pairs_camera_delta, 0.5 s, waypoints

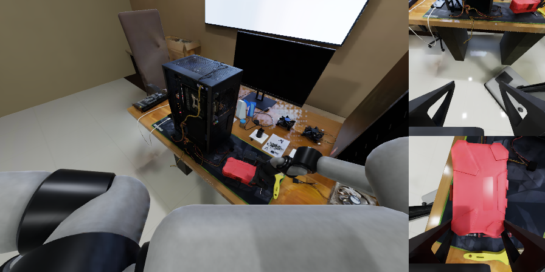R 213 174 629, -38 50 78, 42 -66 63, 82. L -336 281 488, 48 -3 88, 79 44 -42, 89. Base. Camera 634, 0 -70 -72

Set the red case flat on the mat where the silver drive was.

R: position x=-5 y=+18 z=+29 rotation rx=+0.0 ry=+1.6 rz=+0.6 grip=-13 | L: position x=+0 y=+0 z=+0 grip=+1 | base forward=+0 left=+0 turn_left=+0.0
